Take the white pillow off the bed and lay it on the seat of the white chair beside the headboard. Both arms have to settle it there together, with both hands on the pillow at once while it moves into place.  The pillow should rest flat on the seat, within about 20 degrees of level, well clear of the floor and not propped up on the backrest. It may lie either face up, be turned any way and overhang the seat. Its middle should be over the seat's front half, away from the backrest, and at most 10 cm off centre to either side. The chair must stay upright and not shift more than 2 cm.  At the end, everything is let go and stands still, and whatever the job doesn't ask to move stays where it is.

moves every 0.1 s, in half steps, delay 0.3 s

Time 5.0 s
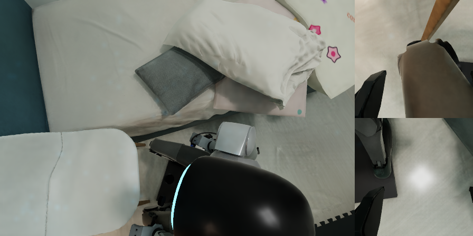C573 R531729285465591522543495590078e554642266 L465726195448584515520495598078e504644193

R538486510507508496500
R539486512507510496500
R535486512505508497500
R535486512505508497500
R538484510505508497500
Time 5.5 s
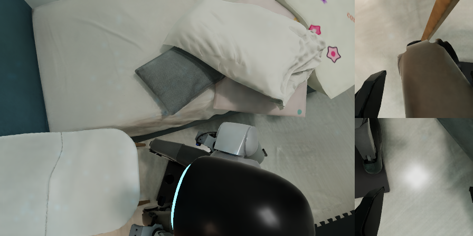C573 R538726286468591527546490588078e558639265 L465726195448584515520495598078e504644193

R541484511507508496500
R541484511507508496500
R539484512507508496500
R541484511507510496500
R541484511507510496500
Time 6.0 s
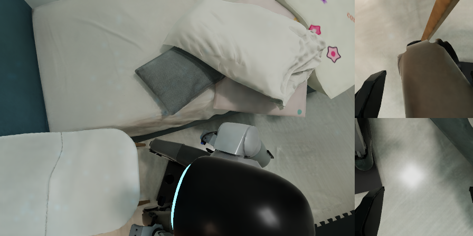C573 R544723288470590532550486586078e562637263 L465726195448584515520495598078e504644193

R541484511505508497500
R541484511507508496500
R541482511507508496500
R545480514507508496500
R545480511506508494500
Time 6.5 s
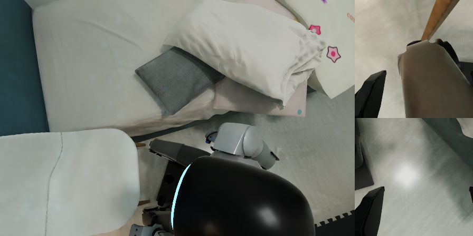C573 R549720290473589536553482583078e564635262 L465726195448584515520495598078e504644193

R544480512506508494500
R545480514507508496500
R546480513507510496500
R545482511506508494500
R569454516513512490500
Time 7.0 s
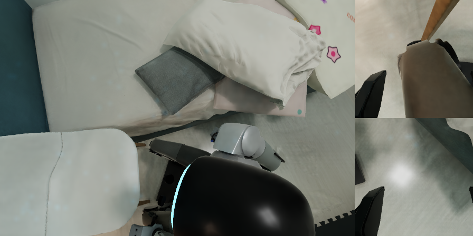C573 R555717291476588541556478580078e567632261 L465726195448584515520495598078e504644193

R590428524521514488500
R600406533525516488500
R593402534525516488500
R593398534527516487500
R592396535527516487500
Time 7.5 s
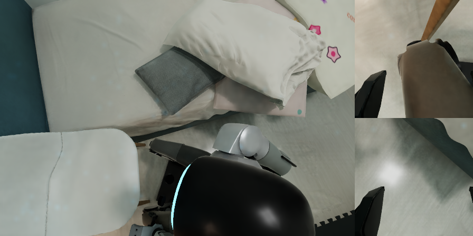C573 R568709294483585549560469574078e571626258 L465726195448584515520495598078e504644193

R589388534529514486500
R584382535529512486500
R572374533529510486500
R562366531529508486500
R554362529528506484500
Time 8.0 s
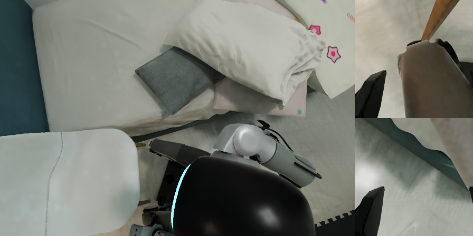C573 R585688299496576565563452561078e576612252 L465726195448584515520495598078e504644193

R550360531530506483500
R549360529530506483500
R549358529530506483500
R539398524521504488500
R522442515512502493500
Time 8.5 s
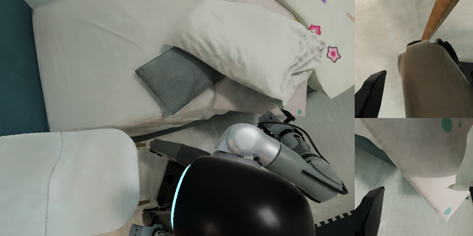C573 R596662303506563577560436548078e576599246 L465726195448584515520495598078e504644193

R517470509506502494500
R518472508505502493500
R519474505505502493500
R519474505504502491500
R514480504503502494500
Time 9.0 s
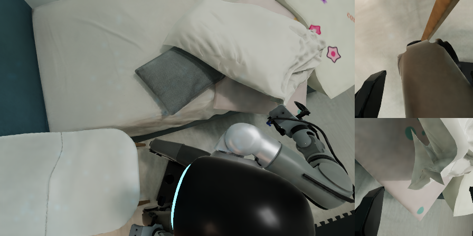C573 R599650306509556582559430541078e575593244 L465726195448584515520495598078e504644193

R511488503
R506494503
R504496500
hold
hold
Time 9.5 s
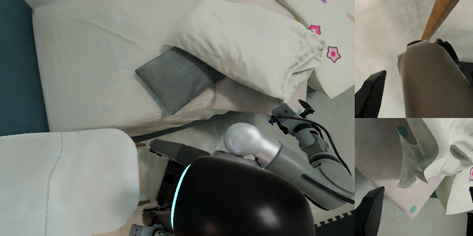C573 R601647307511554583557428539078e575592244 L465726195448584515520495598078e504644193

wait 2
R502508508
R504516516501498502500
R505522520
R506520519501500502500
R504516519502500503500
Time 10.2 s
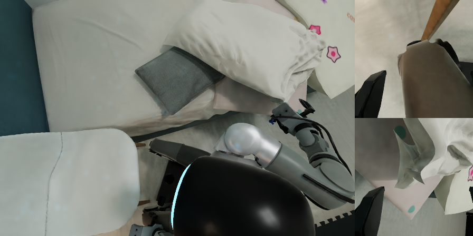C573 R601648308511554584557428539078e575592244 L465726195448584515520495598078e504644193

R505516518
R503514514
R502512515
R503512514
R503510514
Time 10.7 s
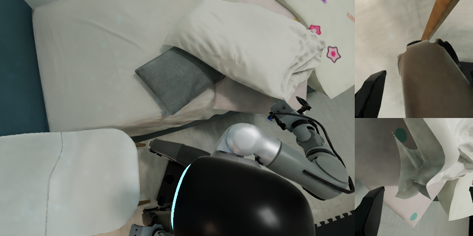C573 R602652312510553584558428538078e577597248 L465726195448584515520495598078e504644193

R502510512
R501508511
R501508511
R501506509
R501506509
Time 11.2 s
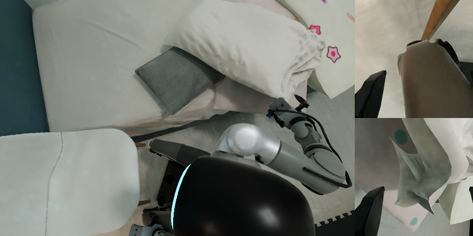C573 R603654315510553584558428539078e578598250 L465726195448584515520495598078e504644193

R500508507
R501508509
R501508509
R501506509
R501506509
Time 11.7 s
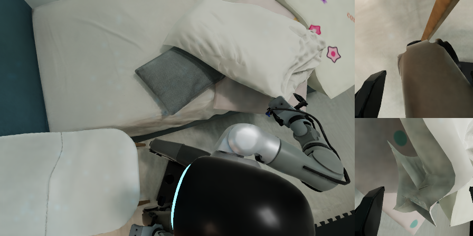C573 R603655316510553584558428538078e579600251 L465726195448584515520495598078e504644193

R501506509
R499508510
R500508507
R500508507
R500506507
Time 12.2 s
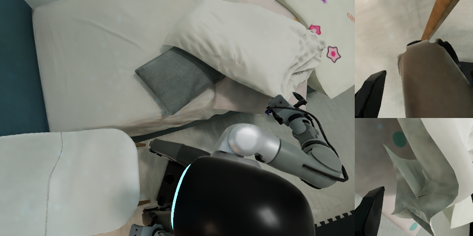C573 R603656318510553584558428538078e579601253 L465726195448584515520495598078e504644193

R499504505
R499502503
R498502501
R498502501
R497502502
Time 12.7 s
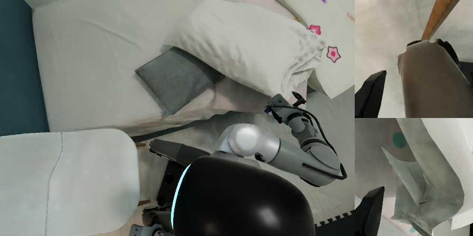C573 R604657319510553584558428538078e580601254 L465726195448584515520495598078e504644193

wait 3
R500502500498500501460
R500502500498500501460
R501500502500500500460
R500500500500500500460
R500500500500500500460
R500500500500500500460
R500500500500500500460
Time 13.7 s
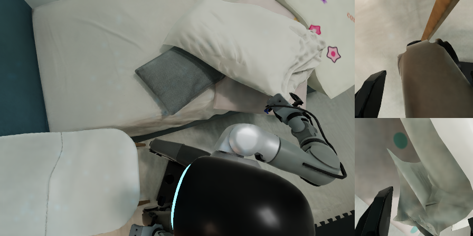C573 R603657319509554584558429539061e580601254 L465726195448584515520495598078e504644193

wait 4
R487490505498502501490
R475480512497504499490
R453462522492508498490
R436452532492510498490
R421446539490510499490
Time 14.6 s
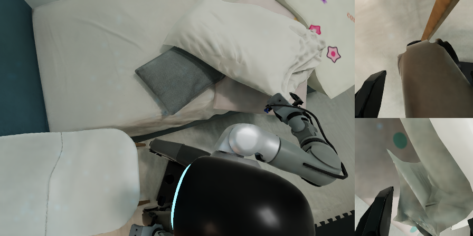C573 R603656319511554583558429539061e580599254 L465726195448584515520495598078e504644193

R419444540491510501490
R417444541493512500490
R419446540494512497490
R434462533496510498490
R453476522499506498490
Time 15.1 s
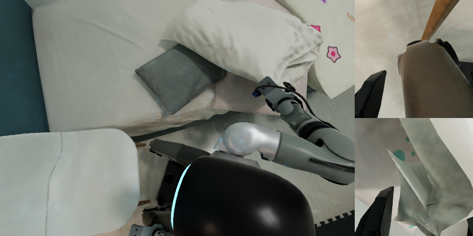C573 R590645325519562576560431541060e579585257 L465726195448584515520495598078e504644193

R466484517502506499490
R470484517502506499490
R470486517502506499490
R472486516
R475486517503506501490
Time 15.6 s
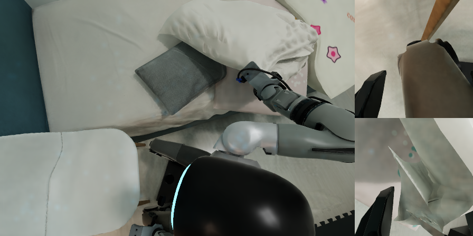C573 R578639331525565572562432540059e578578266 L465726195448584515520495598078e504644193

R471486519504506500490
R471486521503506498490
R472484520504506500490e488488539
R472484520504506500490
R474486519505506501490
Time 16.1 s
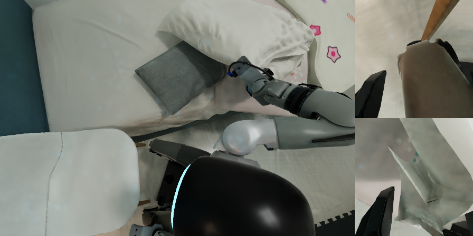C573 R572638333528566569563433539059e577577274 L465726195448584515520495598078e504644193

R472490523505506501490
R473492522505508501490
R475494521507508500490
R477494520507508500490
R480494521507508500490
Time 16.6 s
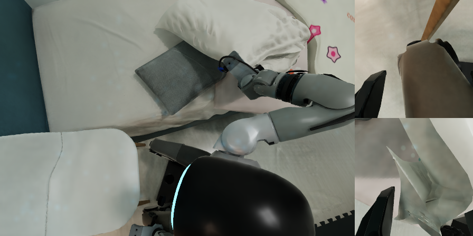C573 R565637336531567567564433537058e574575282 L465726195448584515520495598078e504644193

R481492523510508501490
R486492520508506502490
R489496518511506503490
R489498518511504503490
R491502517511504503490
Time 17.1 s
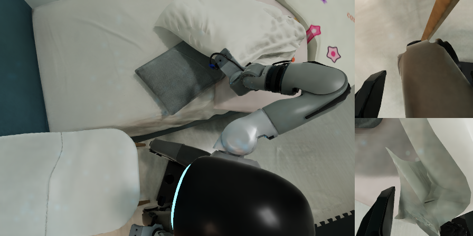C573 R559638338534567566564432535058e571576290 L465726195448584515520495598078e504644193

R494500517510504501490
R496500516510506501490
R496500516510506501490
R496500514510504501490
R499498514510504501490
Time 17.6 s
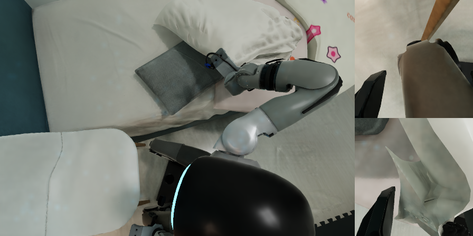C573 R556639339535566567565432533058e569578294 L465726195448584515520495598078e504644193

R499496514510504501490
R497496515510504501490
R497496515510504501490
R499496514510504501490
R498496513510504501490e505518504
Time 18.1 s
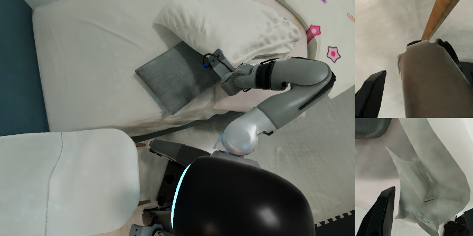C573 R555641340536565567566432532057e568579296 L465726195448584515520495598078e504644193

R498498513510504501490e505520504
R498498513509504499490
R502498512508504498490
R500498512509504499490
R500496512508506502490
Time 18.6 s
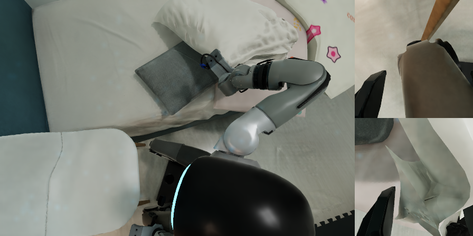C573 R553642341536564568567432530057e568582298 L465726195448584515520495598078e504644193

R500494512508504502490e509520499
R504492511507504500490
R508492509506504499490
R507492508506504499490
R507492508506504499490
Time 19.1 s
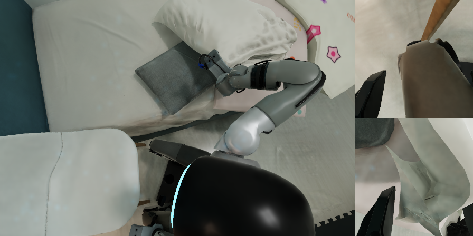C573 R552643342536563569567431528057e568584299 L465726195448584515520495598078e504644193

R507492508506502499490
R506494506
R500496504
R499496505
R500496504
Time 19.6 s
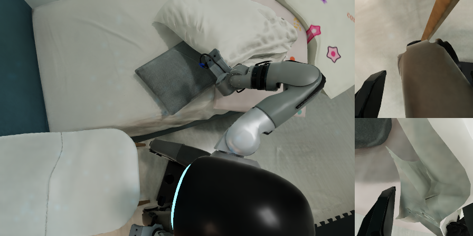C573 R553643342537563569567431527057e569585298 L465726195448584515520495598078e504644193

hold
hold
hold
hold
R497504499
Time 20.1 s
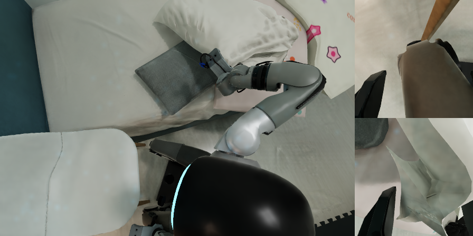C573 R553642343538561570566430526056e569586298 L465726195448584515520495598078e504644193

R497506499
R499510498
R499508498
R499510498
R499510498
R499512498
R499514498
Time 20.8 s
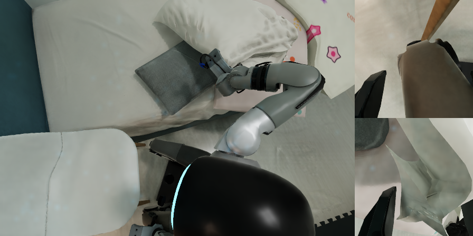C573 R553643343537561570567430525055e569586298 L465726195448584515520495598078e504644193

R497514499
R496514498
R498512497
R498512497
R498512497
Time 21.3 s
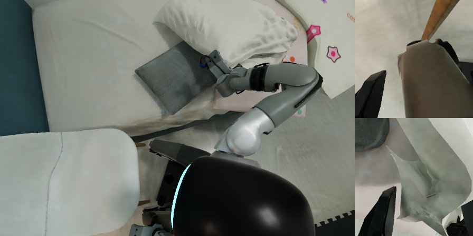C573 R553645343538560570567430524055e569587299 L465726195448584515520495598078e504644193

R498512497e503516501
R496514498e503518501
R495514496
R501514495
R500512496
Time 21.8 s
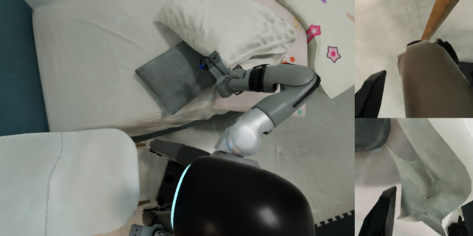C573 R553646343538560570568430524055e569589299 L465726195448584515520495598078e504644193

R499510494
R499508494
R499508494
R499508494
R497506495
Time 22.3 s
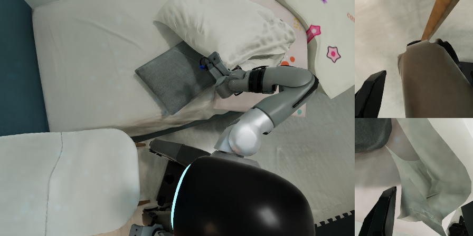C573 R553648343538560570568430523055e569591299 L465726195448584515520495598078e504644193

R497506495
R497506495
R499506494
R499504494
R500504496
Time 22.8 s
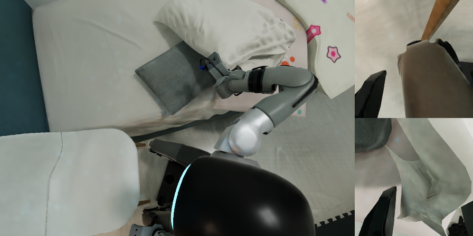C573 R553648344538560571567430523055e569591300 L465726195448584515520495598078e504644193

R500504496
R500504496
R501502497
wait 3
R500500500500502500524
R500500500500502500524
R499498503501502502519
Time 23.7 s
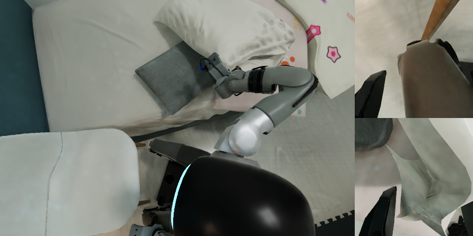C573 R554648343538560570567430524055e569590300 L465726195448584515520495598078e504644193

R499496505
R499496505
R499498503
hold
hold
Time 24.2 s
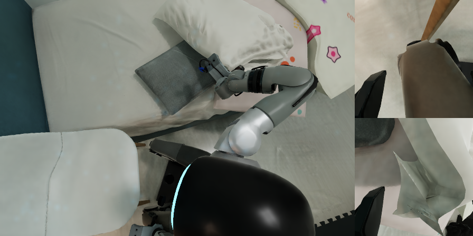C573 R554649343538561569566430526077e569590300 L465726195448584515520495598078e504644193

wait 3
R497496499506496503500
R495494496510490506500
R490488490518480508500
R487484485524472509500
R484482484528468512500
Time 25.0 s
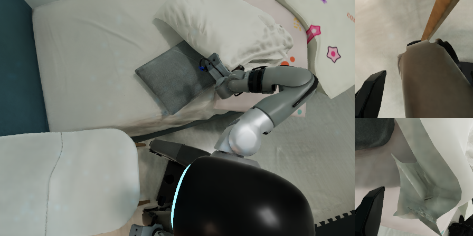C573 R553648343537561571568430524077e570591299 L465726195448584515520495598078e504644193

R479480484528466512500
R479482484528466512500
R481486483529466511500
R491496484529466511500
R499506487528464512500
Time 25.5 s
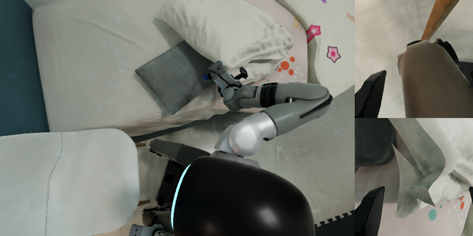C573 R552645340518549585570432524077e577592289 L465726195448584515520495598078e504644193

R506514490527464510500
R508520491524466509500
R503516489516474504500
R507516489516474504500
R510518490518474508500
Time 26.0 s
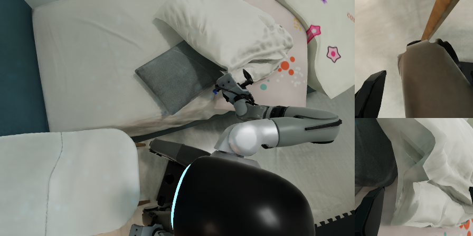C573 R554645338495529595572434524077e581597276 L465726195448584515520495598078e504644193

R510516490516478507500
R509516488514478504500
R510514490514478504500
R515516489515478505500
R510512490508484502500
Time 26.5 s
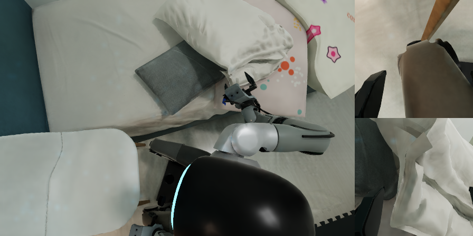C573 R556648337479514597572435525077e581605271 L465726195448584515520495598078e504644193

R506506499504490500500
R500504507503492501500
R497506511503492501500
R500504512504494500500
R501502509503494498500
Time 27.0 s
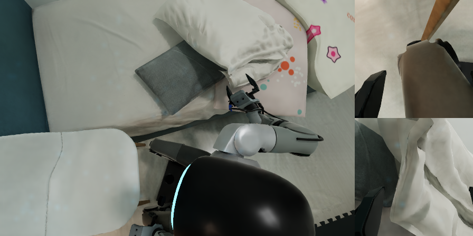C573 R558651337468505595572436527077e580612271 L465726195448584515520495598078e504644193

R498502508
R496500509
R495502507
R498500508
R501500509
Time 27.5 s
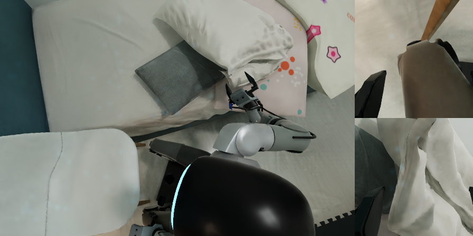C573 R557652340465501594572436528077e578615274 L465726195448584515520495598078e504644193

R501500509
R499502510
R499502510
R501500509
R501500509
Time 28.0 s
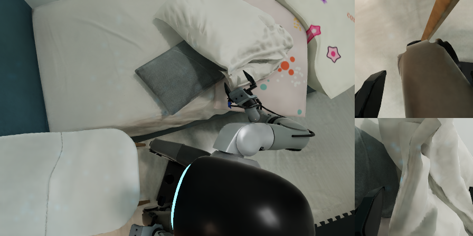C573 R556652341464501593571436528077e578616275 L465726195448584515520495598078e504644193

R501500509
R499500510
R501500509
R501500506
R502502503
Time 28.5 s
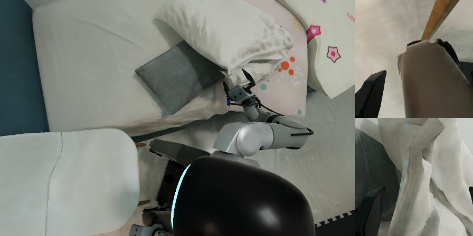C573 R555652343464501593571436528077e578616276 L465726195448584515520495598078e504644193

R503502501
hold
hold
hold
hold
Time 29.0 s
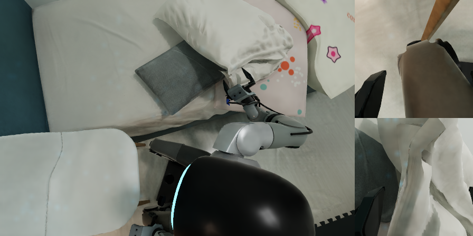C573 R555652344464501593571436528077e578616277 L465726195448584515520495598078e504644193

hold
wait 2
R500500500500500500460
R500500500500500500460
R500498500501500502460
R500498500501500502460
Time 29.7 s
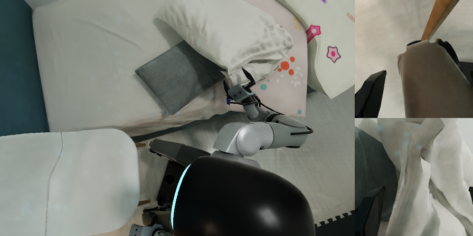C573 R556652344464502593571435529073e578616277 L465726195448584515520495598078e504644193

R500498500501500502460
R500498500501500502460
hold
hold
hold
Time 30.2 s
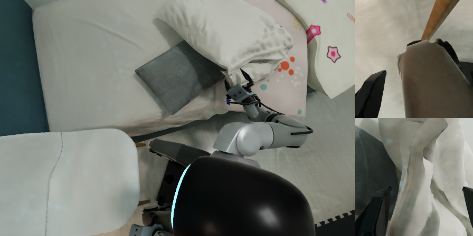C573 R556652344464502593570435529065e578616277 L465726195448584515520495598078e504644193

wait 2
R489484501497502499490
R479470500495502496490
R458446503492502491490
R442432508491502489490
R439446507494502494490
